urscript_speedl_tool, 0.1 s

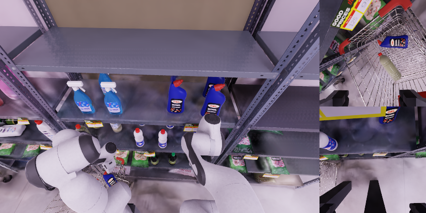R 228 831 405, 0 100 4, 100 0 -8, 78. L -417 1080 402, -47 88 3, 61 35 -71, 56. Camera 1149, 0 76 65, 100 0 0

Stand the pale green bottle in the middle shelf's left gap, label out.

speedl(in_tool([0.000, 0.000, 0.000, 0.00, 0.00, 0.00]), a=5) # right
rq_move(0) # right
speedl(in_tool([-0.006, 0.009, 0.118, -0.07, 0.00, 0.22]), a=5) # left
rq_move(73) # left
